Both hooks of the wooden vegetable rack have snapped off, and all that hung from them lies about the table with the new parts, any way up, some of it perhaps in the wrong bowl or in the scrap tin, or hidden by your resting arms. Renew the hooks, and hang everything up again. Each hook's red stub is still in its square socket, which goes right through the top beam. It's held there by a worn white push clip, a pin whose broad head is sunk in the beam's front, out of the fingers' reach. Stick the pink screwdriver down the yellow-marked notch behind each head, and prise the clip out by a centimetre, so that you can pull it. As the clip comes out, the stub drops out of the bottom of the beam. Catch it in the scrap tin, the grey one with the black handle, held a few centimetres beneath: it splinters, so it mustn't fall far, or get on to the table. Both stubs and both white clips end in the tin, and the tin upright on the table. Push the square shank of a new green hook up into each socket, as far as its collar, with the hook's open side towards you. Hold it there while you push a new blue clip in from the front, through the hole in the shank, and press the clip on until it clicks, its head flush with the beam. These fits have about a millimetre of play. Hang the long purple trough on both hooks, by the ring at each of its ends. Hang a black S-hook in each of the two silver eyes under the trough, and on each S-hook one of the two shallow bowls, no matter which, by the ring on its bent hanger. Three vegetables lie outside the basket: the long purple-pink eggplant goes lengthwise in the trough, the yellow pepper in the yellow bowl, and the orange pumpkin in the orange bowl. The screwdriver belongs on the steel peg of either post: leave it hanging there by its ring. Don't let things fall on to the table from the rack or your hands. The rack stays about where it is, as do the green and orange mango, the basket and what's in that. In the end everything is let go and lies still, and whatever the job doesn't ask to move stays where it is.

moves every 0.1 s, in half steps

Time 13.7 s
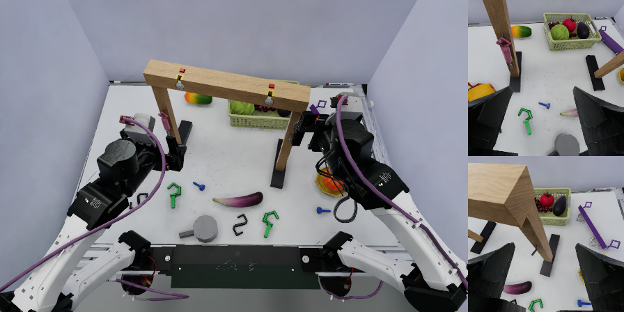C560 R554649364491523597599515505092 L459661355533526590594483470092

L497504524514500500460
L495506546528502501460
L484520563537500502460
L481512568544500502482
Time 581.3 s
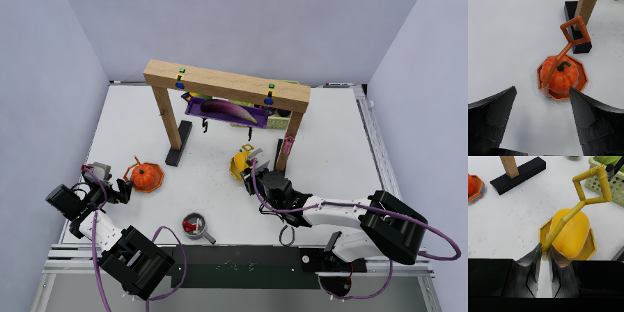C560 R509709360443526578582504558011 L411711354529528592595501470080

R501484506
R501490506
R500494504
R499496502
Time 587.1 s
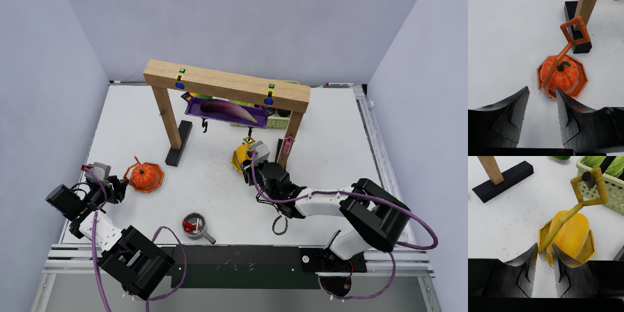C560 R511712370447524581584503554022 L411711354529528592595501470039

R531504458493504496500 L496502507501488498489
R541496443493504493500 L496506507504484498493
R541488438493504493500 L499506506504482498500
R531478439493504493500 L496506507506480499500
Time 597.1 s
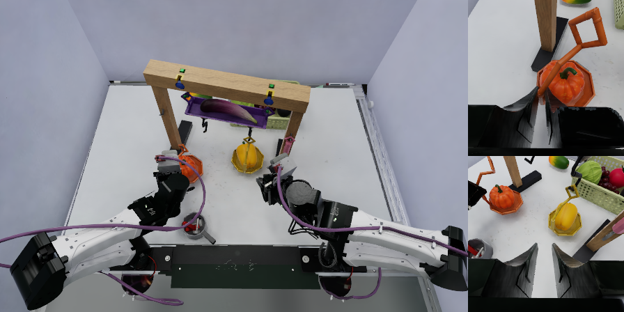C560 R522686343447524581584503554022 L453707360485530594599505514011

L551466525521466482491
L549468528521470482491
L544470528520472484491
L535470527518476486491
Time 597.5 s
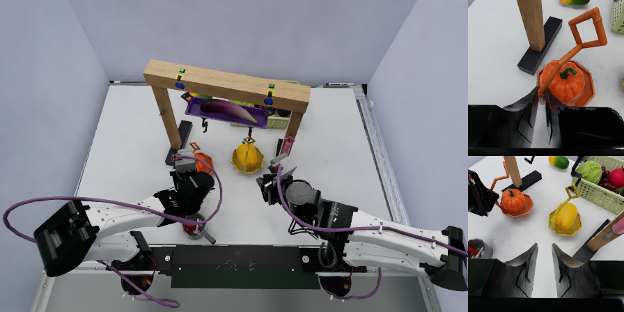C560 R522686343447524581584503554022 L463709363478528593598504521011

L519466522517480487491
L511468521515482491491
L505472522514484492491
L508474524513486494491
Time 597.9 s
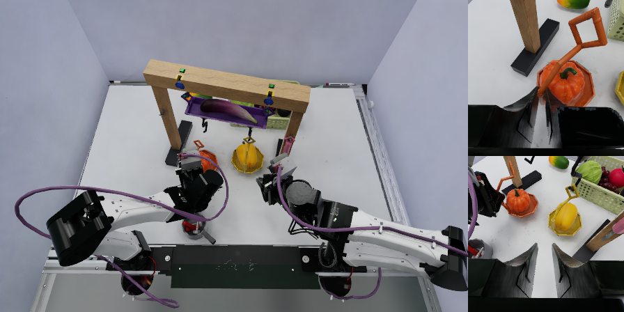C560 R522686343447524581584503554022 L466710365476527593597502525011

L508474524510488495491
L506472525510488495491
L507470526510486495491
L507474526510488495491
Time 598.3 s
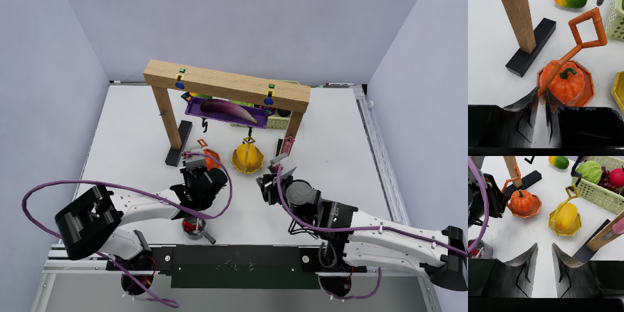C560 R522686343447524581584503554022 L469710367475528593597502525011

L505476522510488495491
L497474517512488496491
L495468516512488496491
L493466515512488496491
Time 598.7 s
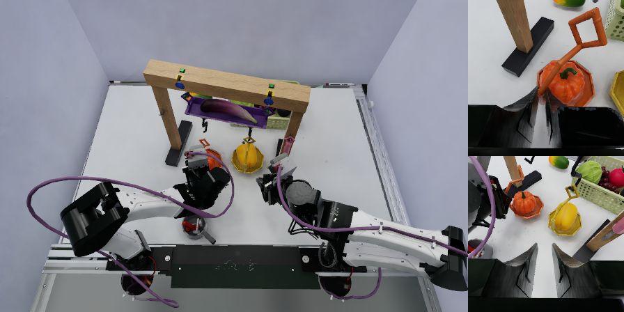C560 R522686343447524581584503554022 L470711367475528593597502525011

L492466514512488496491
L492466514511488497491
L490468512511488497491
L490468512511488497491
L490468512511488497491
L490468512511488497491
L490468512511488497491
L490468512511488497491
L491472511508490498491
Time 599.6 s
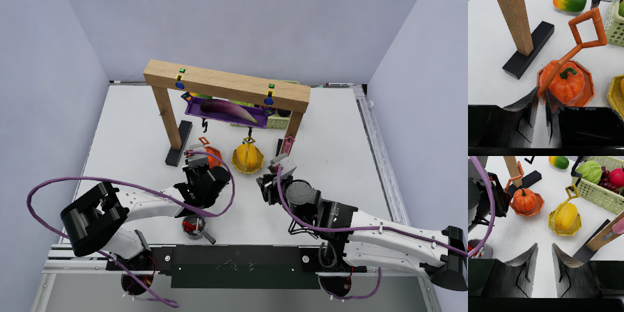C560 R522686343447524581584503554022 L470709368473525593596501527011

L490480508506492499491
L492490505
L494496501
L496496500
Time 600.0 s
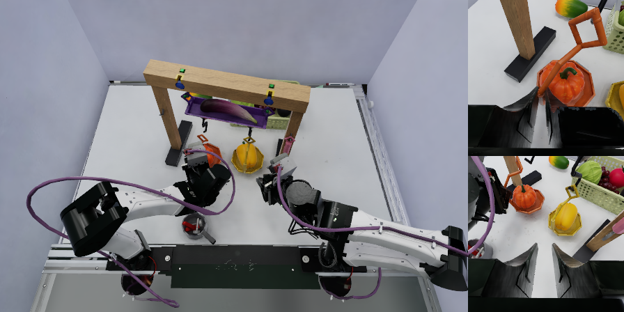C560 R522686343447524581584503554022 L469708369471524593596500530011

L496498500
L496498500
hold
L496498500
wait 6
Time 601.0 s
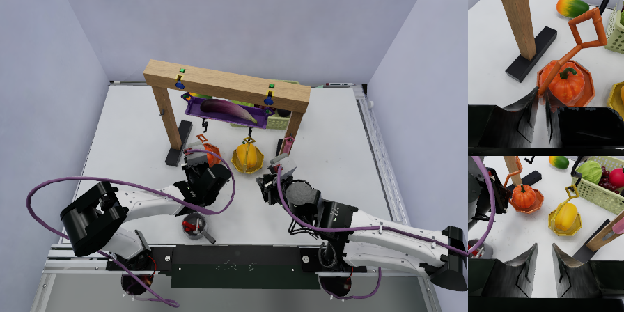C560 R522686343447524581584503554022 L469708369471524593595500530011

hold
hold
hold
hold
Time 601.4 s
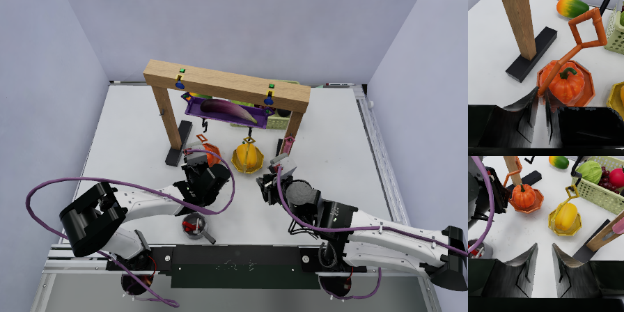C560 R522686343447524581584503554022 L469707369471524593595500530011

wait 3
L509500513500502500491
L513498525499506502491
L515498536
L519502541498506503491
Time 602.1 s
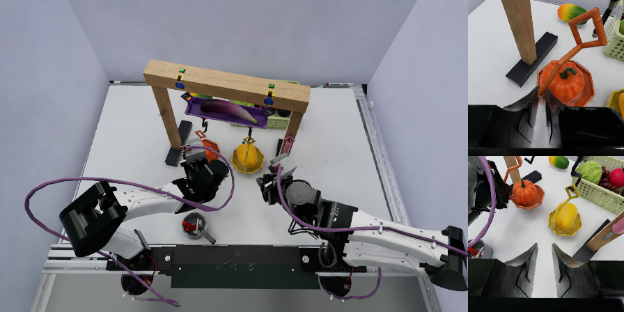C560 R522686343447524581584503554022 L468705372469522592595498532011

L525512539495508504491
L527516536496510502491
L519532526495510504491
L514542516494510506491
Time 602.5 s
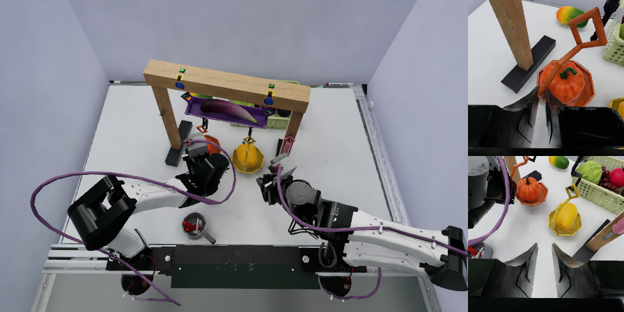C560 R522686343447524581584503554022 L469706377468522592595499533011

L512544507492510505491
L509546501491510506491
L504548498491508506491
L502552497490508508491
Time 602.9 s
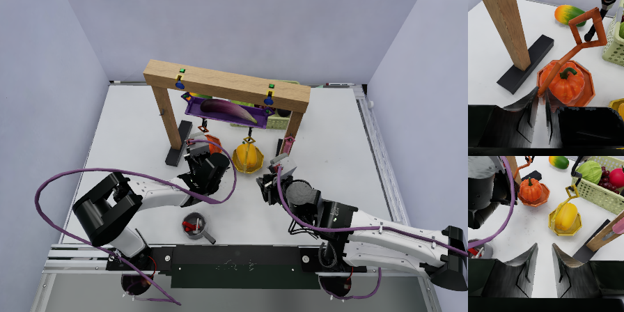C560 R522686343447524581584503554022 L470708378469522592595499532011

L501552494490508508491
L500546493490508508491
L501538494491508506491
L506526499495508504491
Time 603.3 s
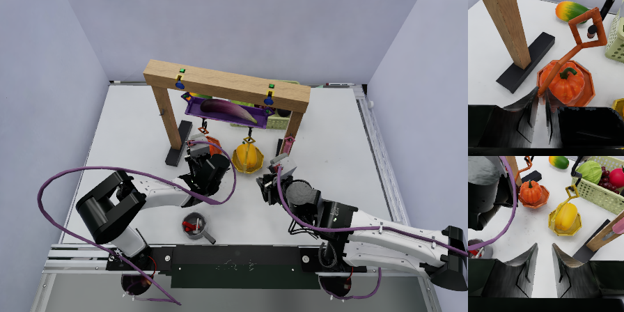C560 R522686343447524581584503554022 L470710378468523592595500532011

L509516501497506501491
L509518501496506502491
L507520500495506504491
L507520500495506504491
L507520500495506504491
L507520500495506504491
L507520500495506504491
